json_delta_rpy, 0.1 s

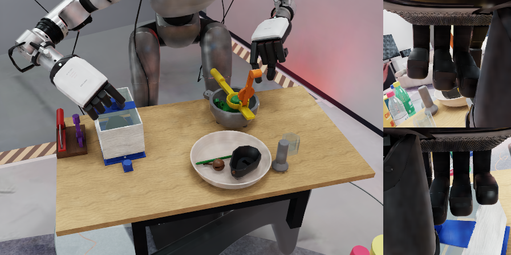R 95 -226 294, -33 51 -79, 83 55 0, 20, tips 5 95 210, -9 161 199, -14 78 131, -32 79 122, -51 87 115. L 71 184 284, 16 -26 -95, -53 79 -30, 46, tips -54 -86 193, -71 -182 185, -50 -79 119, -66 -78 108, -83 -83 96. Camera 949 -281 874, -76 22 -62, 28 96 0

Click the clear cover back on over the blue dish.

{"right": {"position": {"x": -0.5, "y": 0.2, "z": -1.6}, "grip": 0.00}, "left": {"grip": 0.52}}
